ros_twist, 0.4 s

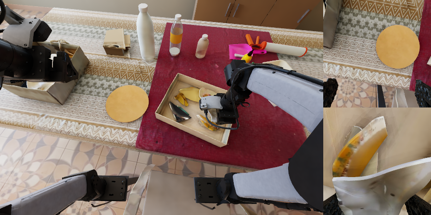R 276 -241 51, -2 -1 -100, 100 -6 -2, 76. L 275 275 296, 45 -1 -89, 0 -100 1, 94. Camera 47 -3 556, 46 1 -89, 2 -100 0

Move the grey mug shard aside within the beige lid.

right_twist: {linear: {x: -0.003, y: 0.001, z: -0.027}, angular: {x: 0.00, y: 0.00, z: 0.00}}
right_gripper: {position: 0.070}
left_twist: {linear: {x: 0.000, y: 0.000, z: 0.000}, angular: {x: 0.00, y: 0.00, z: 0.00}}
left_gripper: {position: 0.094}
